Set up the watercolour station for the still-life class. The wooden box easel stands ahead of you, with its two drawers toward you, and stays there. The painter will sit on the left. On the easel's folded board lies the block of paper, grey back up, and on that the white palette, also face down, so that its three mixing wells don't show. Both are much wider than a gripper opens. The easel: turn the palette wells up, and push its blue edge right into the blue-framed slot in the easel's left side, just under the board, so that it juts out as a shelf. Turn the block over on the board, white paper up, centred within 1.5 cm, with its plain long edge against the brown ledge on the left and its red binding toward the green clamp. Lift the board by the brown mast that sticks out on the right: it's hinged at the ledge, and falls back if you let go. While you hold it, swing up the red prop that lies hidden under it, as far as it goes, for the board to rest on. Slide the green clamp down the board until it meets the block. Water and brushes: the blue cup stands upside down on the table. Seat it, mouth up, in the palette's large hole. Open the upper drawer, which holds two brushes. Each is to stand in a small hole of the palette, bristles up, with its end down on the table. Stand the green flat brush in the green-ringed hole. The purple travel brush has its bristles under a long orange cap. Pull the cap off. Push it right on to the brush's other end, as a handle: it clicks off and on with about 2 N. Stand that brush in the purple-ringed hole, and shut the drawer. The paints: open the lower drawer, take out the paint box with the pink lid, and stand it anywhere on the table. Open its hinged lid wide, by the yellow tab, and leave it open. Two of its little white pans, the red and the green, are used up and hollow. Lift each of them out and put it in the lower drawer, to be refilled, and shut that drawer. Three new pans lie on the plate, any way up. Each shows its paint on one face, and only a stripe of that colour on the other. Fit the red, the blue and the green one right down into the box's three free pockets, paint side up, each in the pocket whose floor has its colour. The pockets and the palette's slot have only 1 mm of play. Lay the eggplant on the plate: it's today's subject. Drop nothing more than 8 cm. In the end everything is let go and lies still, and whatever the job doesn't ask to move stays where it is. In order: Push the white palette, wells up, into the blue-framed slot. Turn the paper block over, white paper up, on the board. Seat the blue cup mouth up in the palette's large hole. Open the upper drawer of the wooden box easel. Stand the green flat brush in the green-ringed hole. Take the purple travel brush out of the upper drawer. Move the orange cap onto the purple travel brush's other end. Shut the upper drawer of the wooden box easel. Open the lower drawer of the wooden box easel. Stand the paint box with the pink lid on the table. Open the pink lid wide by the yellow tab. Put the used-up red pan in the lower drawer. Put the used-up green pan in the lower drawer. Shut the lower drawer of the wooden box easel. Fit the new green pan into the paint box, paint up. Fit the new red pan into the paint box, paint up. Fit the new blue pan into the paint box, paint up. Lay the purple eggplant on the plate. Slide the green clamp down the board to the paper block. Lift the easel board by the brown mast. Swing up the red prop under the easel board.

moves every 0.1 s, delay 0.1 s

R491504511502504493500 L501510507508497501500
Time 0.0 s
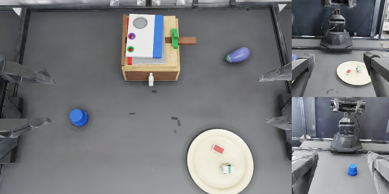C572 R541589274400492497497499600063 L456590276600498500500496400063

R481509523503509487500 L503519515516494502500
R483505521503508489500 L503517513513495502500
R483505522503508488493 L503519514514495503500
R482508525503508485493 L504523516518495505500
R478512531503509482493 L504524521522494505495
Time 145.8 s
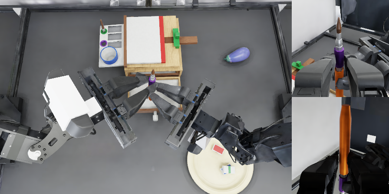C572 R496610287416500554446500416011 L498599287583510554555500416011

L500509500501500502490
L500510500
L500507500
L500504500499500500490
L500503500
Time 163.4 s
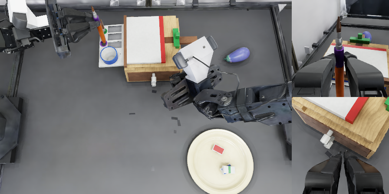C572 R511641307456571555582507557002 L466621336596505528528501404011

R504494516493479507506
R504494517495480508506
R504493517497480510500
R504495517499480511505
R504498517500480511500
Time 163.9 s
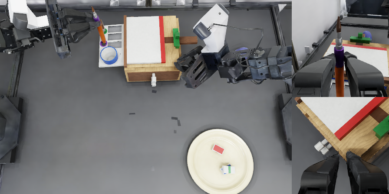C572 R514637316434566535560519578010 L466622336596505529528502404011

R503499518502481511505
R501499519503483513500
R500494520504485515505
R501492521504486517500
R501492521505487517505
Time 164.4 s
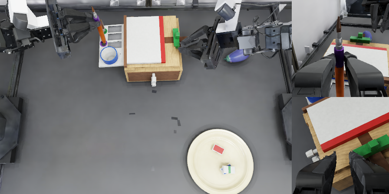C572 R516633326415549521534519592018 L466622336596505529528502404011

R501494521506488517500
R501495521507489517500
R500495520507490517500
R498496515504494513500
R498495513504495512505
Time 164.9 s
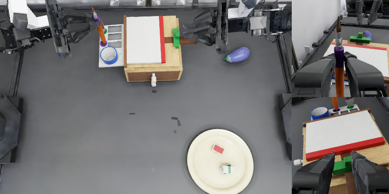C572 R518630335404526512516513598021 L466622336596505529528502404011

R498494513505496512505
R499495513505496512500
R499496512503497510500
R499496509503497509500
R500496507504498509500
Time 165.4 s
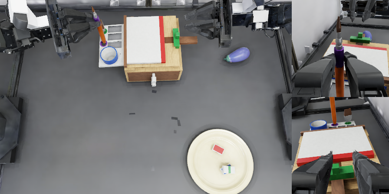C572 R519628339401512507508506599025 L466622336596505529528502404011

R501496507504498510500
R502495508504498510500
R501496507503498508500
R500498505501499505500
R498500503499500503500
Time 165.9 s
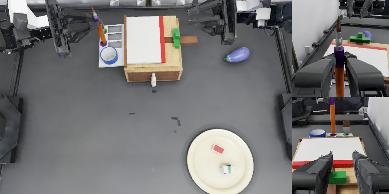C572 R521626340400502505505500600025 L466622336596505529528502404011

R497501503
R497502503
R497501503
R498501502
R498500501
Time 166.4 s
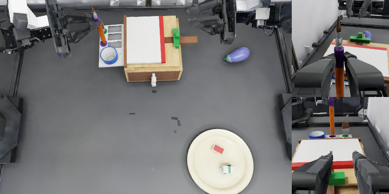C572 R520626341400500505505501600025 L466622336596505529528502404011

hold
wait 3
L500499499
L500498498501500501490
L500499498
L499498498
